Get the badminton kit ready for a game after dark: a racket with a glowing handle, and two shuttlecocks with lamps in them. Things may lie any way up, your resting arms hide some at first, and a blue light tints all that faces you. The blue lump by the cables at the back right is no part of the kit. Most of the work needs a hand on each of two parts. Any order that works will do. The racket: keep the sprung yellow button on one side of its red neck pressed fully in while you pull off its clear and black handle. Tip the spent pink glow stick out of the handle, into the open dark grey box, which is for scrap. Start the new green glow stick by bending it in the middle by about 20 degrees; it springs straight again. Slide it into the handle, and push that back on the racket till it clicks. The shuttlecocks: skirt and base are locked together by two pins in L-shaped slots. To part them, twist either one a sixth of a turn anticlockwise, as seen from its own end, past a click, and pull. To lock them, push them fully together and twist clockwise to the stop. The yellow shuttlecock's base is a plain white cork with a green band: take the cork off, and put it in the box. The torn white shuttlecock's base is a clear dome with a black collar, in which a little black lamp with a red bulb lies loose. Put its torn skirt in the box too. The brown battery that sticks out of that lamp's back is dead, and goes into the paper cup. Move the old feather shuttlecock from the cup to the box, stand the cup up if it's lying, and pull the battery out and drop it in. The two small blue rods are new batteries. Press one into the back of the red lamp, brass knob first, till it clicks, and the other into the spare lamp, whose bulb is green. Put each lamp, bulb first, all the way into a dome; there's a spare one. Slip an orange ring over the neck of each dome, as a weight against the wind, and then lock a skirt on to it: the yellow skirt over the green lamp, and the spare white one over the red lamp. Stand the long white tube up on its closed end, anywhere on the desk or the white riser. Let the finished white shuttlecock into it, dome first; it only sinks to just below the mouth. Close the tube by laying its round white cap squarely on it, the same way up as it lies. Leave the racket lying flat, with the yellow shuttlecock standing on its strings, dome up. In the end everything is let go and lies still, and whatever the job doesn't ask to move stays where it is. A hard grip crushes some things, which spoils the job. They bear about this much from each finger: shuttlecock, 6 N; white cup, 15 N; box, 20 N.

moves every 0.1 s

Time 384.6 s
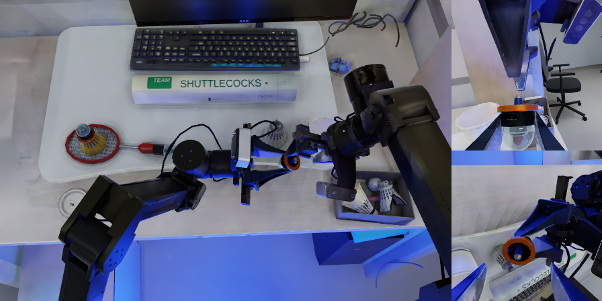C564 R532675329449586509414449498063 L528683329598481495497508400032

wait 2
R499500501500503503500
R499500502499506506500
R497502506498514515500
R495504509498520522500
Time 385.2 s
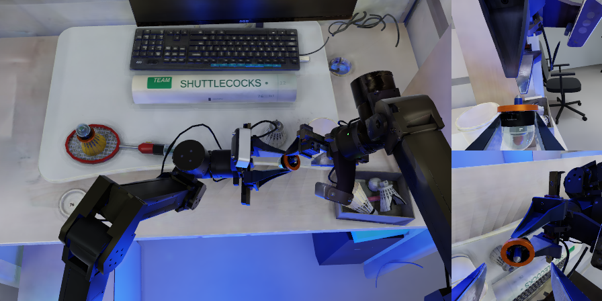C564 R531676329441579513421439508063 L528683329598481495497508400032

R492505513498527530500 L498495500497499498490
R490504516498532535500 L496491499493498496490
R490503519497535538500 L491480497483496492490
R491500521498536539500 L487470495474494488490
